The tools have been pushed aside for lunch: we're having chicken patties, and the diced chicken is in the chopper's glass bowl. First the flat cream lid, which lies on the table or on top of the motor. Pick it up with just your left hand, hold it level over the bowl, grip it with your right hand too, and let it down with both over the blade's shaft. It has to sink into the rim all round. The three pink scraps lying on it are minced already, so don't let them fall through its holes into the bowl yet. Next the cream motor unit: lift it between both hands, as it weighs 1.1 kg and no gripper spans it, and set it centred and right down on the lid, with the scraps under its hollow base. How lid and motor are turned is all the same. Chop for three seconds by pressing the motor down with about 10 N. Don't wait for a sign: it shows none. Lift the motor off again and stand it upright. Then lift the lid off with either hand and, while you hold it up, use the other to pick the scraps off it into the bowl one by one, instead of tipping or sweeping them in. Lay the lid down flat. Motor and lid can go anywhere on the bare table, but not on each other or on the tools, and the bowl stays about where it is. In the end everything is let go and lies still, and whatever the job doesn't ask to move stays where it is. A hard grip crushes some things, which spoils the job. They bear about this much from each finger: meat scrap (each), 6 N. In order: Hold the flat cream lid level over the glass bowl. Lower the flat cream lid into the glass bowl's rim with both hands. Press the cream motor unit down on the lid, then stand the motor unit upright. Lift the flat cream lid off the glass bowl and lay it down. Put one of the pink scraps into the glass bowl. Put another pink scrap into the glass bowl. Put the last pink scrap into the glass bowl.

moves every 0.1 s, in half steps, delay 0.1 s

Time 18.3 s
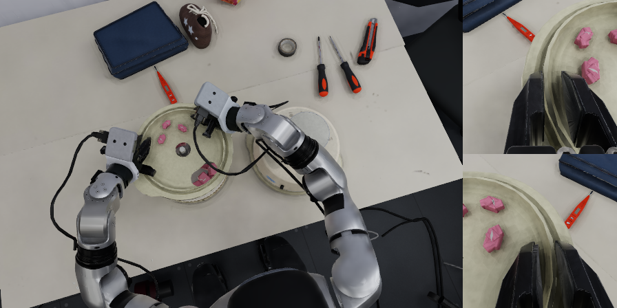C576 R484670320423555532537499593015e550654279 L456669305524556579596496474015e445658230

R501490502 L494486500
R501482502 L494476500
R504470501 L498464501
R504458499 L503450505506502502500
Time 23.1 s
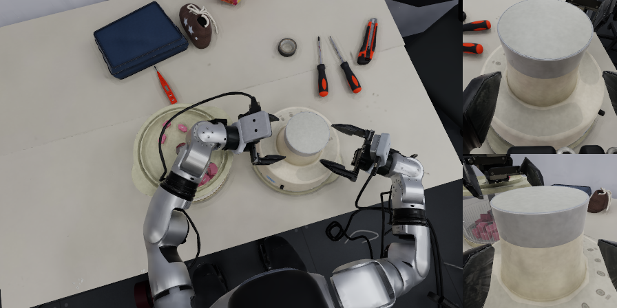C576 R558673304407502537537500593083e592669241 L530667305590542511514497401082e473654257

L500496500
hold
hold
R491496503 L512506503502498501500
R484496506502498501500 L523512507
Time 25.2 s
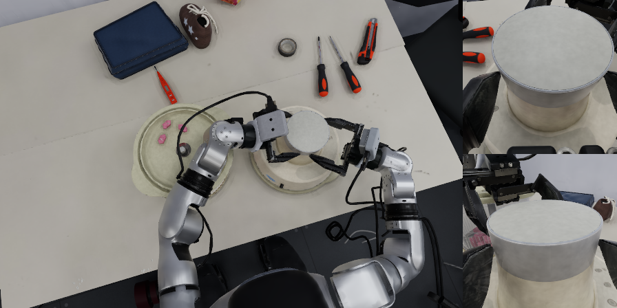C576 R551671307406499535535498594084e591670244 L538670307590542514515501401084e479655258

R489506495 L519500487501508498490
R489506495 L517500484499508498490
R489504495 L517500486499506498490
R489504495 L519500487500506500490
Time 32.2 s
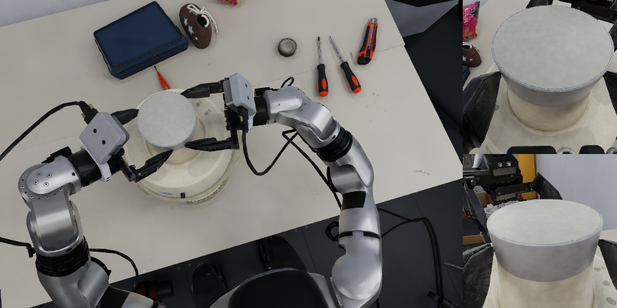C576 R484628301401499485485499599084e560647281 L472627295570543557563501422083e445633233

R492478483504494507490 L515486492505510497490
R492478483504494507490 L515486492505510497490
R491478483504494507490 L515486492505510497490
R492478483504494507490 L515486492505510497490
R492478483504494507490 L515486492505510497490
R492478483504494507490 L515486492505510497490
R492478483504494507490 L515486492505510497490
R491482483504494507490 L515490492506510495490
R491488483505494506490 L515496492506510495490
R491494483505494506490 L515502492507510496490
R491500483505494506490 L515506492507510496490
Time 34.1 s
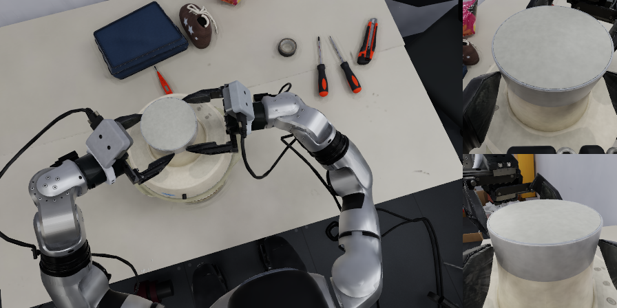C576 R484634301401500486486499599084e561650280 L472633295571541557563501422083e444637232

R491508487 L512506493497508497490
R491506487 L512504493499508498490
R491506487 L512504493499508498490
R491506487 L512504493499508498490
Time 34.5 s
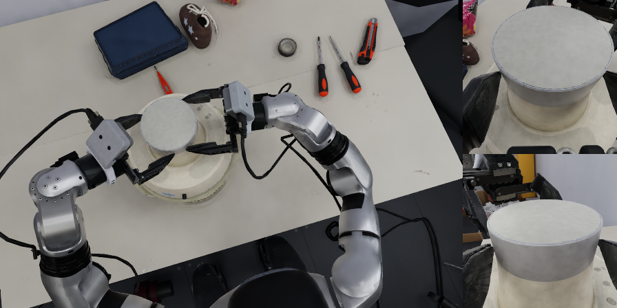C576 R484634301401500486486498599084e561650280 L472633295571541557563501422083e444637232

R491506487 L512504493497508497490
R491506487 L512504493497508497490
R491506487 L512504495497508497490
R491506487 L512504493499508498490
R491506487 L512504493499508498490
R491506487 L512504493499508498490
R491506487 L512504493497508497490
R491506487 L512504493497508497490
R491506487 L512504493499508498490
R491506487 L512504495499508498490
R491512489497496495490 L512508495497506497490
R490518491498496493490 L510514495495506496490
R490518491496496493490 L510514495495506496490
R490522491496496493490 L510516495492506498490
R492526491495496490490 L509520497490506497490
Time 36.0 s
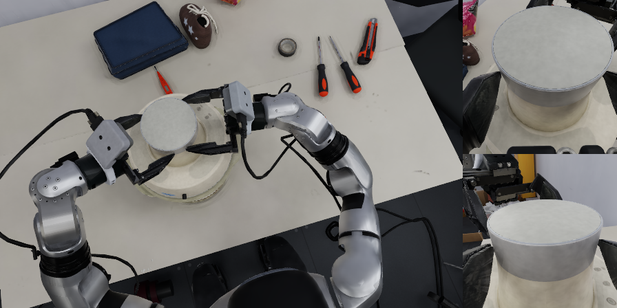C576 R484634301401500486486498599084e561650280 L472633295571541558563501422083e444638231

R492526491496496493490 L509520497492506498490
R492524491496496493490 L510518495492506498490
R492524491496496493490 L510518495492506498490
R492524491496496493490 L510520495492506498490
R492524491496496493490 L510518495492506498490
R492524491496496493490 L509518497492506498490
R492524491496496493490 L509520497492506498490
R492524491496496493490 L509518497492506498490
R492524491496496493490 L510518495492506498490
R492524491494496492490 L509518497492506500490
R492524491494496492490 L510518495492506498490
R492524491497496491490 L509520497492506498490
R492524493497496491490 L510518495492506498490
R492524491497496491490 L510518495492506498490
R492524491494496492490 L509518497492506498490
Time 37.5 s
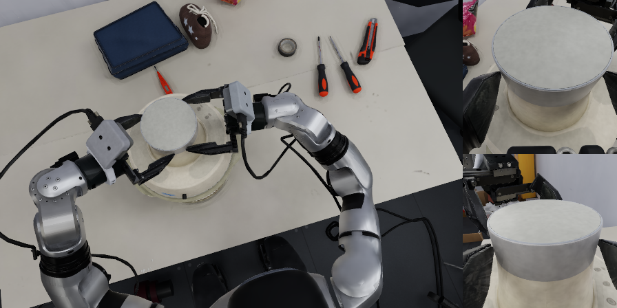C576 R484634301401499485485498599083e561651280 L472633295571541558563501422083e444638231

R492524491494498492490 L509518497492506498490
R492522491496498493490 L510518495492506498490
R492524491497496491490 L509518497492506498490
R490526491495496490490 L509518497492506498490
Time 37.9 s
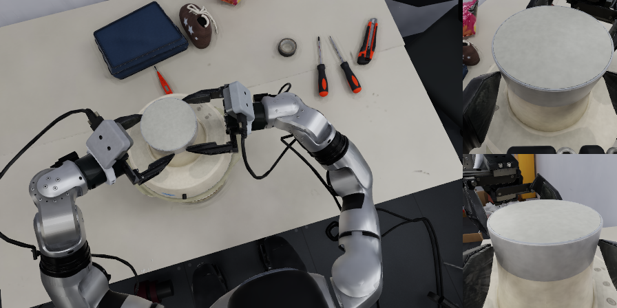C576 R484634301401499485486498599083e561651280 L472633295571541558563501422083e444638231

R490526491495496490490 L509518497492506498490
R492524491496496493490 L509518497492506498490
R492524491497496491490 L510518495490506497490
R492524491495496490490 L510518495492506498490
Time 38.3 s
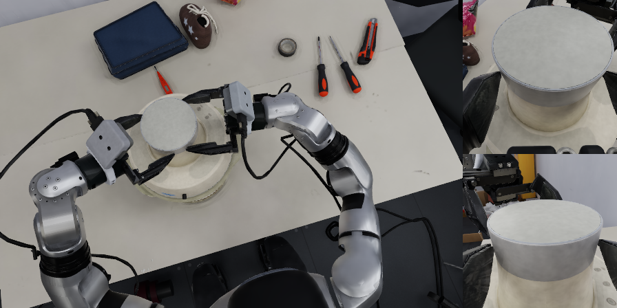C576 R484634301401499485486498599083e561651280 L472633295571541558563501422083e444638231

R492524491495496490490 L509518497492506498490
R492524491496496493490 L509518497492506498490
R492524493496498493490 L509518497492506498490
R492524491497496491490 L509518497492506498490
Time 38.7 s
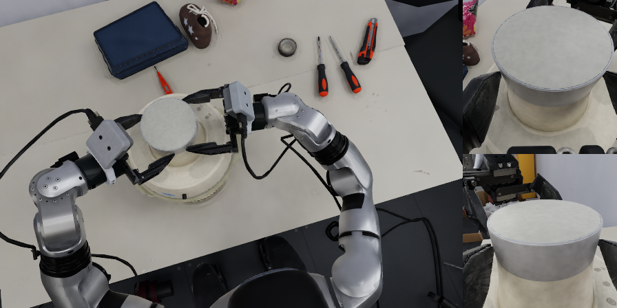C576 R484634301401499485486498599083e561651280 L472633295571541558563501422083e444638231

R492524491495496490490 L509518497492506498490
R492524491495496490490 L510518495492506498490
R492524491494496492490 L509518497492506498490
R492524491496496493490 L509518497490506497490
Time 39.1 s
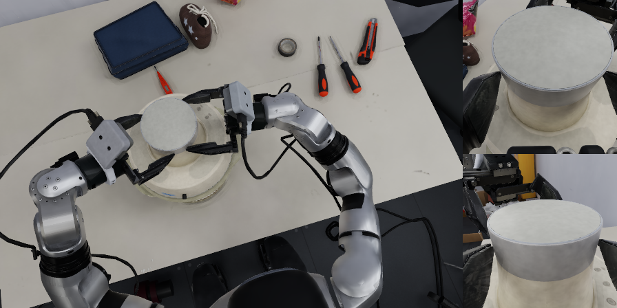C576 R484634301401499485486498599083e561651280 L472633295571541558563501422083e444638231

R492524491497496491490 L509518497492506498490
R490524491495496490490 L509520497492506498490
R490524491495496490490 L510518495492506498490
R492524491496496493490 L510518495492506498490
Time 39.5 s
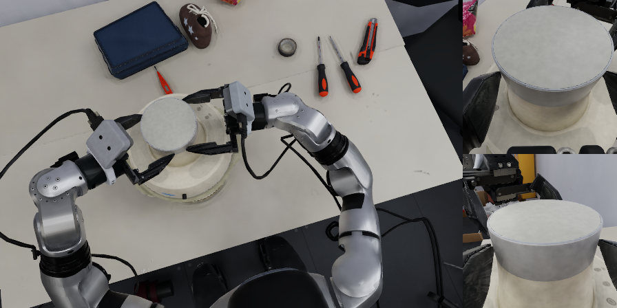C576 R484634301401499486486498599083e561651280 L472633295571541558563501422083e444637231

R492524491496496493490 L510518495492506498490
R491490487499496498490 L512492493497508497490
R492456483503494505490 L515464492503510497490
R494436484503494505490 L519444493504510495490
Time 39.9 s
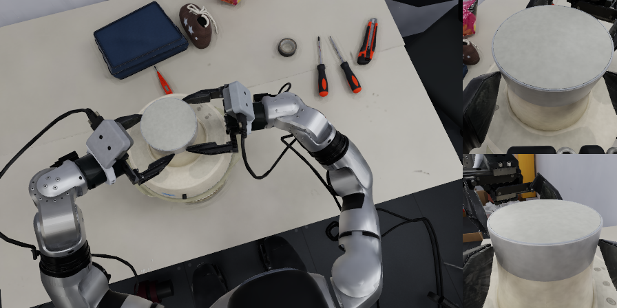C576 R484633301401501485485498599083e561650280 L472632295570542557563501422083e444637232

R499416483505494512490 L523426492508512494490
R522428488503498509490 L545436497506514495490
R542452492501500504490 L565458500501516496490
R561474493499502502490 L584480506499520498490
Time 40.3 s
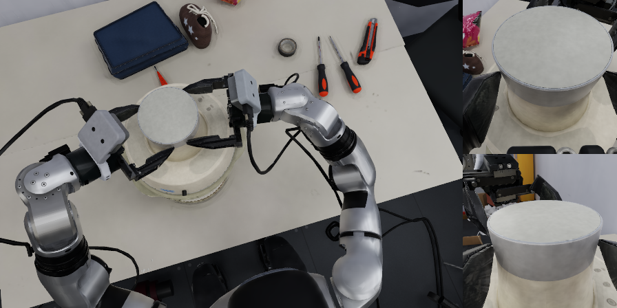C576 R487623301401499487487496599083e561645281 L475622295571540557562503421083e447631235

R568482497501504504490 L590486506501520498490
R559486492501502504490 L582490503501520496490
R559484492503502505490 L583486502503520497490
R564480494502504507490 L589482501505520497490
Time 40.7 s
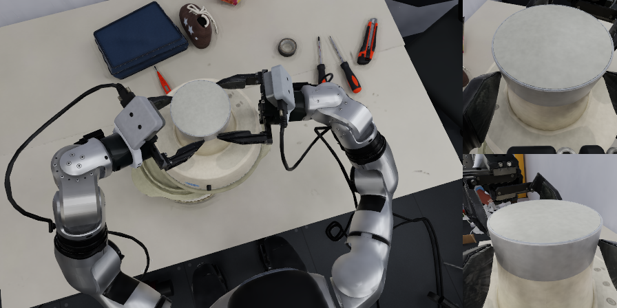C576 R500623303400500493493498600083e571645278 L487622298575541552557501418083e451630242

R561480493502502507490 L585482500505518497490
R560482495503502505490 L585482500506518495490
R565482498505504506490 L589482503506520495490
R561482497504502507490 L585482502506520495490
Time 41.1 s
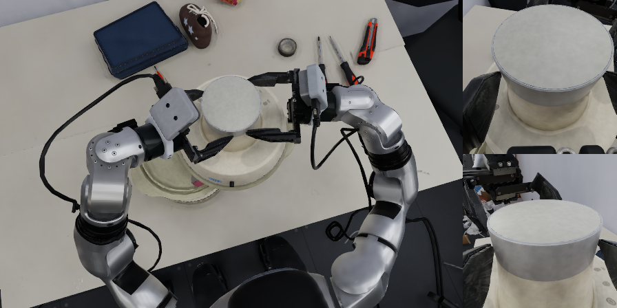C576 R512623305400501499499498600083e579645274 L499622301578542547552500414083e456630247

R559482497504502507490 L585480502506520495490
R565482498504504507490 L591480504506520495490
R561482499505504506490 L587480503507520496490
R563482500505504506490 L587482501507520496490
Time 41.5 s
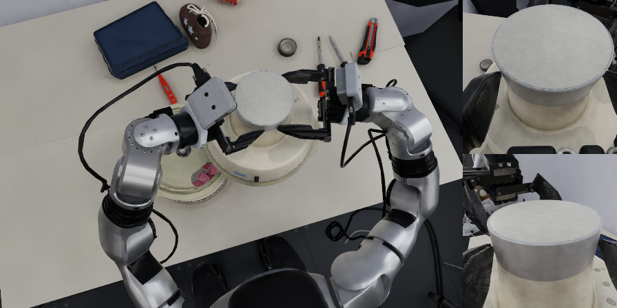C576 R525623307400501506506499600083e586644269 L512622303581541542546499411083e464629253

R566486501505504506490 L593482502507520498490
R563486500507504506490 L589484501507520498490
R562492502507502504490 L587490501507520496490
R566500503507502504490 L592496500507520496490
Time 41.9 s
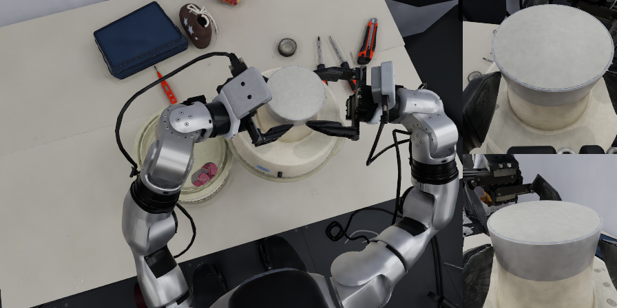C576 R537623309401500511511499599083e591643264 L524622306583541537541499409083e472627256

R560500501508502502490 L587496496507518496490
R555514497508502502490 L581510495509518497490
R551530496508502502490 L579524492509520497490
R535524496508502502490 L564518490507518496490
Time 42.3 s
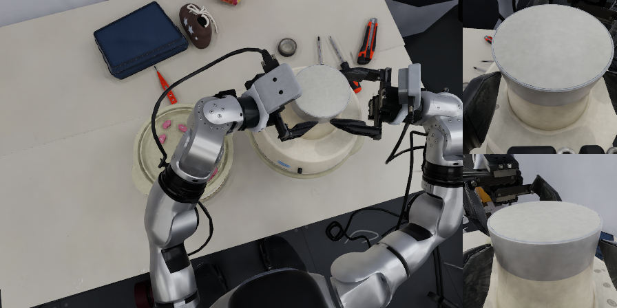C576 R548627310401499516516499599083e593644260 L535627309585542533537499407083e480628258

R517532491508500502490 L544528484508518494490
R506546487508500502490 L535540481511518493490
R502546486506500500490 L532538478510518495490
R498544485508500500490 L528536477510516495490
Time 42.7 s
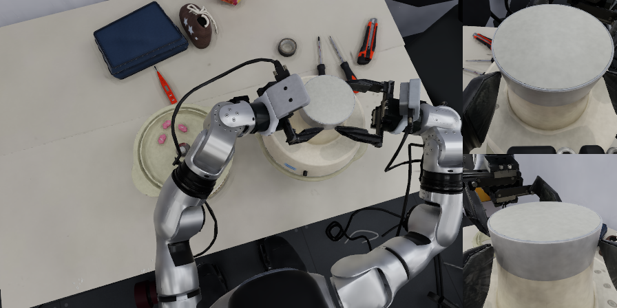C576 R553638310402499520520500598083e595650257 L539637309586541529533498406083e481636260

R496548486510500501490 L528542477512518495490
R494550486508500500490 L526542476510516495490
R493552488508500500490 L525542478510516495490
R493556488508500500490 L527546479510518495490
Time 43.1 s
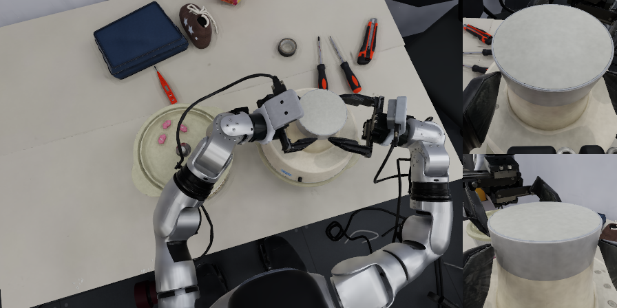C576 R553649309403498523523500597083e595656253 L540649308587541527531498405083e479644260

R495544490508500500490e500518487 L527534479510516495490
R494544492507498498490e498512493 L527534481510514495490
R493542494506496500490 L528530481511512493490
R495532496506496502490 L528518481509512492490
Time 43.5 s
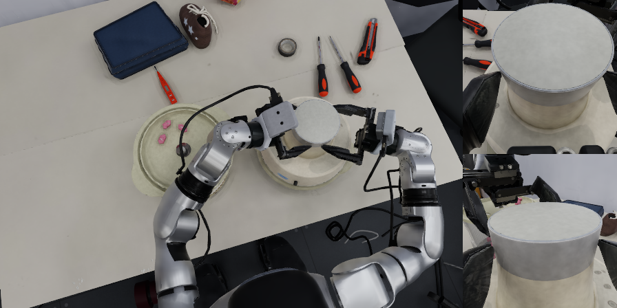C576 R553660308403499525525498597083e594661250 L540659308588541525528498404083e478651259

R495528496504496501490 L528514483508512494490
R494522498506496500490 L530508484510512495490
R495522496 L528508483508512494490
R493518496 L528506483506512493490
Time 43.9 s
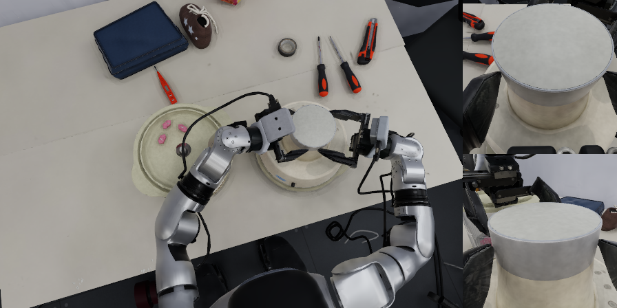C576 R554666308403498525525498597083e592664250 L540666308588541525528499404083e477655258

R493512496501496498490 L526500483506512493490
R493510496 L524498482504510495490
R493508494 L524496482504510495490
R493508494501496498490 L523498484503510497490
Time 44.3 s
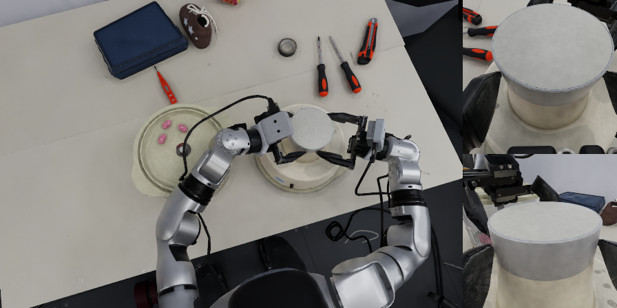C576 R554670308403499526526498597083e591665250 L540669307588542525528499404083e478657257

R495508494499496498490e506488502 L522500483503510497490
R493510494497496497490e508488502 L520500483501508496490
R494506492 L522498483501508496490
R494504492 L522496482499508496490
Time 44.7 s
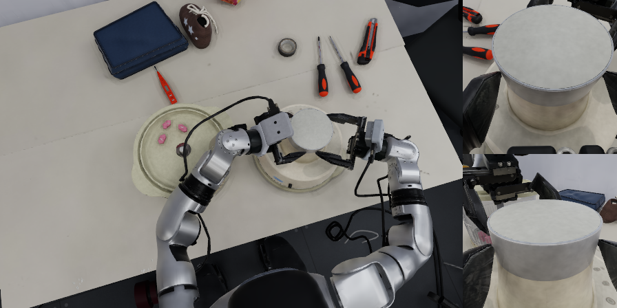C576 R554671308403500526526498597083e592664250 L540670308587542525528500404083e478657257

R494502492 L522496483499508496490
R494502492 L522496483499508496490
R494502492 L522494483499508496490
R494502492 L522496483499508496490
R494502492 L522496483499508496490
R494502492 L522494483499508496490
R494502492 L522496483499508496490
R493502494 L522496483499508496490
R493502494 L522496483499508496490
R494502492 L522496483499508496490
R494502492 L522494483499508496490
R501502496498498499514 L507496492501504498514
R508500500500500500500 L492500500500498500500
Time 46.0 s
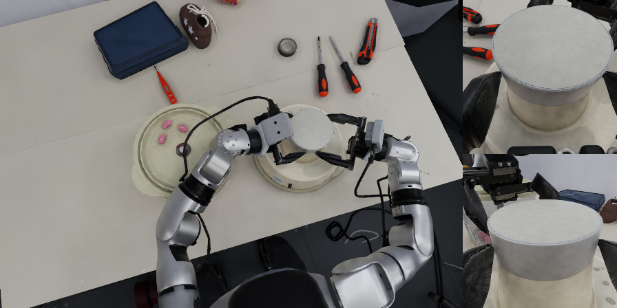C576 R554671308403500526526498597083e592664250 L540670308587542525528500404083e477657257

R517504499 L484496497
R530506498 L474496496499500502500
R529500500494504498500 L457492491
R522490502493506496500 L441492487494496505500
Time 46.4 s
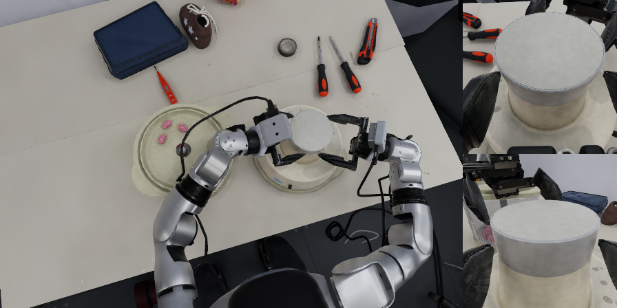C576 R555671307403499523523496597084e592664251 L538668306588541524525502403084e475657256

R495470509494508492500 L428488483494492507500
R471452512495508490500 L426488476492490506500
R467454511495508490500 L437490479494490505500
R462454516495510490500 L437490479494490505500
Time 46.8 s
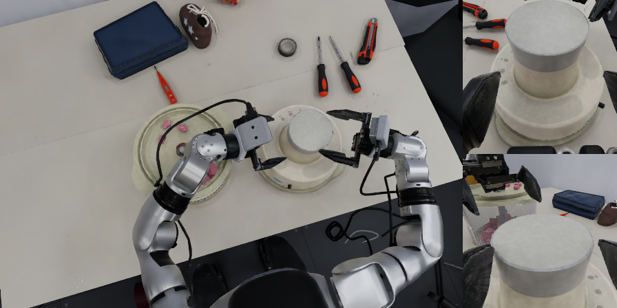C576 R553664308403504525525496597084e594660250 L527664303586544526528502404084e466656253

R458454517493512489500 L433488480494488507500
R453450517493512488500 L425488480492486506500
R447462518491512489500 L426488476492486506500
R441478522487514488500 L422486475492486506500
